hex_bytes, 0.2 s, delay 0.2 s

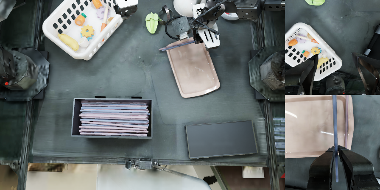R 168 763 354, -15 99 -4, -25 0 97, 4. L -70 558 367, 0 100 1, 26 1 -97, 62. Camera 838, -3 98 21, 100 3 0

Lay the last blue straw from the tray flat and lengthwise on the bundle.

8917B17D47FF7F981BFFF80080080080080080001F
